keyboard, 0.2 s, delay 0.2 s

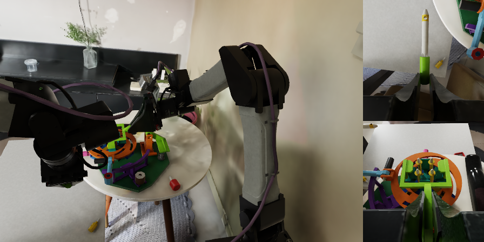R -102 453 632, -94 21 -26, -26 3 96, 10. L -203 441 396, -21 79 57, 95 2 32, 13. Camera 560, 6 55 83, 99 -11 0

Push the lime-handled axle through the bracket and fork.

R> x10 L> x13
